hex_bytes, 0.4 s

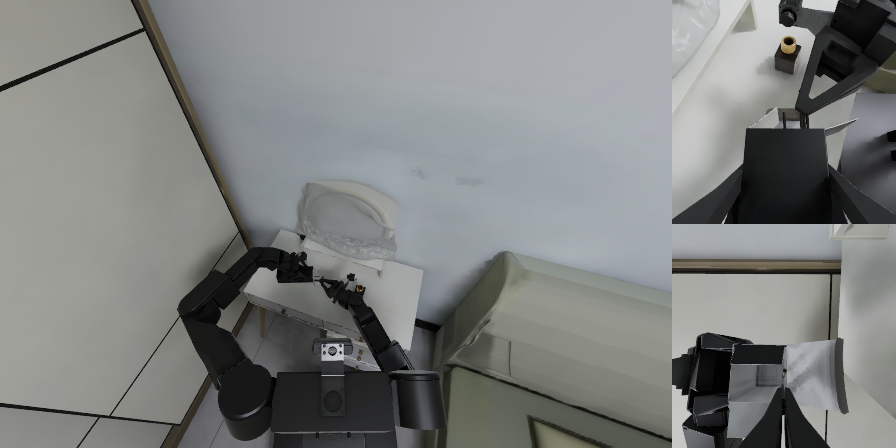R -64 1037 531, -80 1 60, 0 100 -1, 1. L -134 1002 552, 70 71 0, 2 -2 -100, 50. Camera 1206, 0 78 63, 100 1 0

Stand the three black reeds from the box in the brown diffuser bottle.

89E7717728077F3809FFF78F80079080181880B88E
